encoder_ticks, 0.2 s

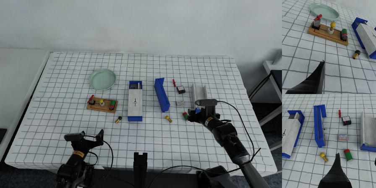R joints 17 50 -39 -6 33 15, 262 -229 209, 73 17 -66, 16 -98 -9, 59. L joints -6 0 0 -6 28 -16, 166 268 114, 89 -15 -43, 0 -95 32, 100. Camera -133 21 928, 55 2 -83, 5 -100 1
2241,2614,1606,1984,2422,2223,59,1977,2049,2045,1985,2365,1862,100

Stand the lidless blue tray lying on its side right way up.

2257,2723,1520,1994,2437,2215,58,1977,2049,2045,1985,2365,1862,100
